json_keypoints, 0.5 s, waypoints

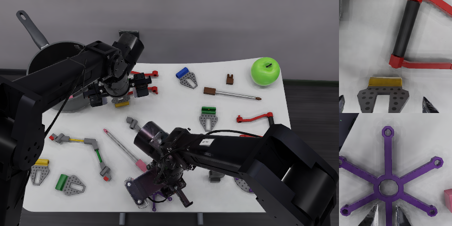R 205 -10 14, -11 15 -98, 84 54 -1, 18. L 432 107 49, 17 4 -98, 25 -97 1, 72. Camera 19 -13 841, 42 -2 -91, 0 -100 2
{"right": {"points": [217.4, -27.9, 132.4, 188.7, -20.2, 14.5, 220.6, 0.4, 14.3]}, "left": {"points": [411.4, 102.0, 167.4, 443.8, 62.0, 49.6, 421.0, 151.3, 49.1]}}

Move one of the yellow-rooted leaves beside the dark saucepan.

{"right": {"points": [217.4, -27.9, 132.6, 188.4, -20.4, 14.8, 220.9, 0.7, 14.5]}, "left": {"points": [413.7, 103.2, 155.4, 444.8, 64.1, 37.1, 422.7, 153.1, 37.4]}}
